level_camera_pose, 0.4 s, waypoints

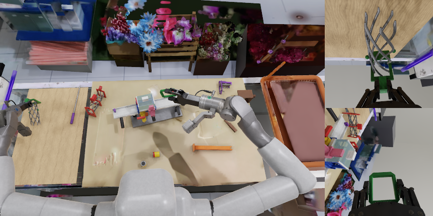R 25 812 415, -89 27 37, -26 -96 8, 53. L -700 1006 471, -18 74 65, -96 -1 -26, 14. Camera 1125, -1 92 40, 100 1 0
R506703354411527537474404508053 L325751368482574565404499474014

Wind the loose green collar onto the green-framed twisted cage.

R506703354411526538475404509012 L355741385507567574403522489000
